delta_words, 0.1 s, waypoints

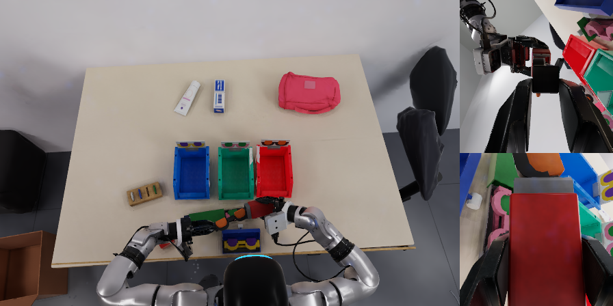R 90 913 226, -80 53 29, -15 -64 75, 46. L -53 914 169, 98 16 15, -21 76 62, 21. Camera 1035, 0 91 41, 100 0 0

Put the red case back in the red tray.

R left 1 tipaway 0 close 46 L right 4 down 2 near 1 tipaway 0 close 21
